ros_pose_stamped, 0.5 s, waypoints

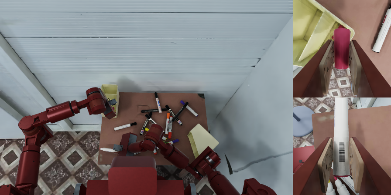R 283 112 87, 11 55 -82, 99 -16 3, 15. L 499 157 117, 15 -12 -98, -87 -50 -7, 14. Camera -1 -21 1282, 44 -1 -90, 0 -100 1
right_pose: {position: {x: 0.2835, y: 0.1117, z: 0.0869}, orientation: {x: -0.723, y: -0.624, z: -0.235, w: 0.180}}
right_gripper: {position: 0.0153}
left_pose: {position: {x: 0.4987, y: 0.1572, z: 0.1170}, orientation: {x: 0.860, y: -0.501, z: 0.094, w: 0.017}}
left_gripper: {position: 0.0139}

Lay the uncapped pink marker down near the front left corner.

right_pose: {position: {x: 0.2749, y: 0.1276, z: 0.0752}, orientation: {x: -0.710, y: -0.631, z: -0.238, w: 0.202}}
right_gripper: {position: 0.0000}
left_pose: {position: {x: 0.5100, y: 0.1631, z: 0.1137}, orientation: {x: 0.751, y: -0.651, z: 0.103, w: 0.034}}
left_gripper: {position: 0.0000}
